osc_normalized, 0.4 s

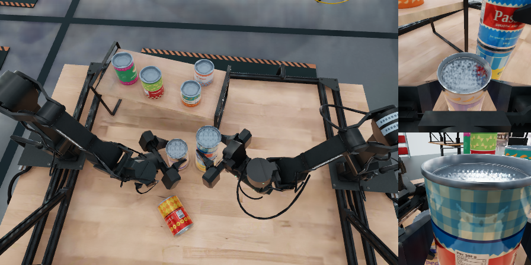R 8 7 155, 59 79 -14, 80 -60 0, 67. L 10 97 70, 54 -70 -47, -79 -61 1, 67. Camera -283 20 810, 45 2 -89, 7 -100 2

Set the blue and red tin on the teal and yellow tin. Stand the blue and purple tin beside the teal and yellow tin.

[-0.001, 0.001, -0.012, 0.003, -0.003, -0.005, -0.42, 0.001, -0.001, -0.023, 0.000, 0.000, 0.000, -0.40]
